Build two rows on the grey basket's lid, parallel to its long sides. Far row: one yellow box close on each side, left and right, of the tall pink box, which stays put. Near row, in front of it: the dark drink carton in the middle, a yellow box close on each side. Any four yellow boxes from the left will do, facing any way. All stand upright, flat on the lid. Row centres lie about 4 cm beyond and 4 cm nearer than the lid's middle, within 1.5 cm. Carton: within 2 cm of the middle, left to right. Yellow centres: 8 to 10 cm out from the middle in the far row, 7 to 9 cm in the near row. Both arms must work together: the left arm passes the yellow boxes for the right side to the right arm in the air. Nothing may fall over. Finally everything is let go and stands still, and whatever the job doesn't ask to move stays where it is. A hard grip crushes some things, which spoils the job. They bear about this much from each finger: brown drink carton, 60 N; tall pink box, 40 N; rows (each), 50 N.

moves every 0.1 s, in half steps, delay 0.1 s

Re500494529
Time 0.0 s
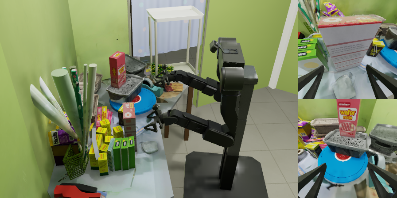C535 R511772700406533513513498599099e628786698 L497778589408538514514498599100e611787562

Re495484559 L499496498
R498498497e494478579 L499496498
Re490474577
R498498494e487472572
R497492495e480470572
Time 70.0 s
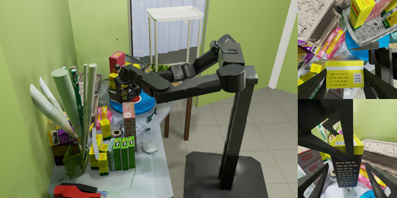C535 R461763648421508439439502579088e565756717 L458754647472589536579500561065e520704569

R480496489
R481494486
R486494490
R491494494
R493496497
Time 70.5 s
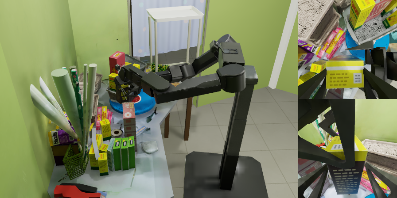C535 R458763646421508439439503580088e563754715 L458754647472589536579500561065e520704569

R493496497
R495496496
R495494496
R495492496
R496496498
hold
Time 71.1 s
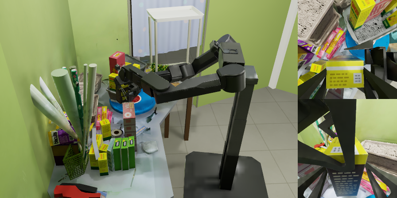C535 R457762646421508439439501579088e562754715 L458754647472589536579500561065e520704569

hold
hold
hold
R505500504508500502494
R508500509518500502494
R511494509516498501488
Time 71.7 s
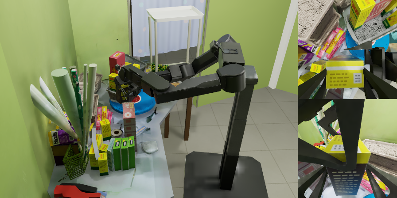C535 R458764646421512440439498579084e562754715 L458754647472589536579500561065e520704569

R507484510507498503488
R501482509502500503488
R502488503499500503488
R502490503499500503488
R502492503499500503488
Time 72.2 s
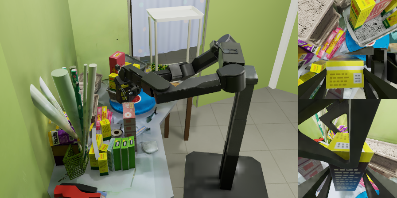C535 R458764646422515440439494579060e562753716 L458754647472589536579500561065e520704569

R503494505501500502488
R501498504501500502488
R501498504500500500488
R501498504500500500488
R498498504500500500488
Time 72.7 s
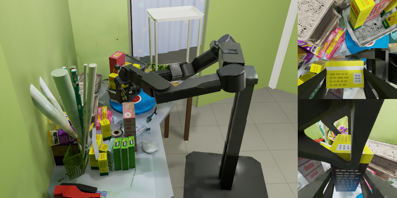C535 R459763647422514440438494579047e562753717 L458753647472589536579500561065e520704569

R499498503500500500494
R498500504500502500494
R499498503500502500494
R501500502500500500504
hold
